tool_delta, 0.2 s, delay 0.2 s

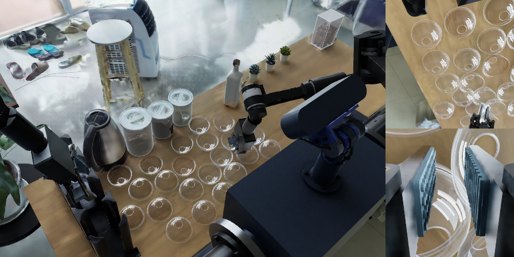R 179 1067 855, -8 93 35, -21 -36 91, 18. L -265 719 463, 22 96 18, -41 -8 91, 84. Camera 1114, 0 74 67, 100 0 0

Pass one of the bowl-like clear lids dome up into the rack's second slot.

R500500504500500500501 L497500503501498496500
